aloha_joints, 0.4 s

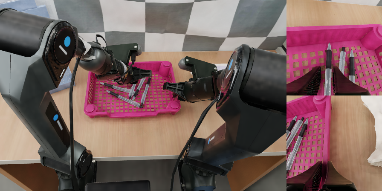R joints -21 78 -18 66 31 -73, 239 -132 43, 50 34 -80, 4 -93 -37, 7. L joints -23 94 -33 58 -6 -74, 320 13 35, 54 -31 -79, -18 -95 25, 18. Camera -192 1 581, 62 -3 -78, -2 -100 2
[-0.397, 1.642, -0.577, 1.009, -0.106, -1.295, 0.18, -0.360, 1.364, -0.319, 1.153, 0.535, -1.278, 0.07]

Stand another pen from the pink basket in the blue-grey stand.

[-0.403, 1.679, -0.545, 0.683, -0.159, -0.966, 0.17, -0.363, 1.372, -0.317, 1.137, 0.540, -1.265, 0.01]
